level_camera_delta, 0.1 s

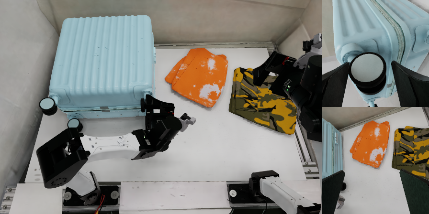R 311 554 440, -4 35 94, 94 32 -8, 95. L -52 769 473, -2 25 97, -5 97 -25, 73. Camera 955, -1 86 51, 100 1 0

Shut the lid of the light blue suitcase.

R500500500500500500500 L501489479501495501510
